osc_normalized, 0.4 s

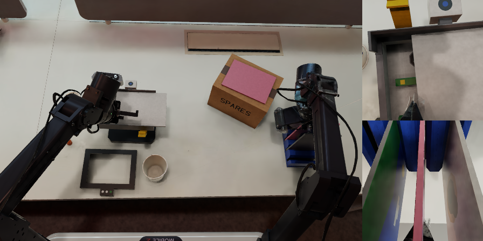R 359 -465 152, -2 -50 -86, 100 -3 -1, 5. L 394 134 169, 47 -7 -88, -13 -99 1, 0. Camera 8 -11 957, 41 -6 -91, -2 -100 6

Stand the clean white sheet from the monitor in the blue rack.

[0.002, 0.003, 0.002, 0.007, -0.004, 0.001, 0.58, -0.002, 0.000, 0.003, 0.000, -0.002, -0.009, 1.00]
